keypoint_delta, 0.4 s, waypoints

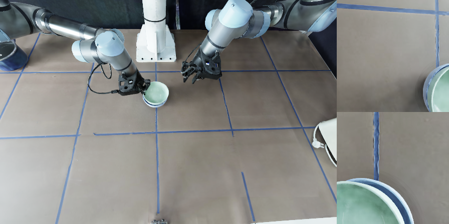R -99 623 393, 26 97 1, -97 26 -4, 3. L 121 521 401, -25 97 -1, -97 -25 -3, 38. Camera 706, 4 91 41, 100 -5 0

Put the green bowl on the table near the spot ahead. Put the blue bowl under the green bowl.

R498506500496502500504500500 L500500500504501500496499500
